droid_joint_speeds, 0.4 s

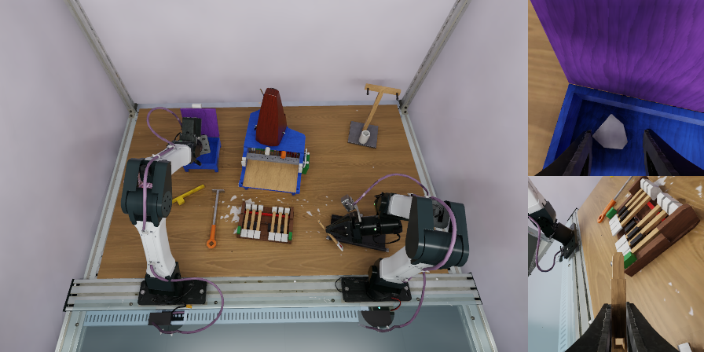R joints -11 90 30 -56 -70 -70, 164 -176 90, 3 95 -31, 67 -25 -70, 9. L joints -7 118 76 -8 -11 -15, 517 277 53, 65 12 -75, 20 -98 2, 34. Camera -146 26 968, 50 0 -87, -1 -100 -1

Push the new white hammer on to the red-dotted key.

[0.00, 0.00, 0.00, 0.00, 0.00, 0.00, 1.00, 0.00, 0.00, 0.00, 0.00, 0.00, 0.00, 0.62]
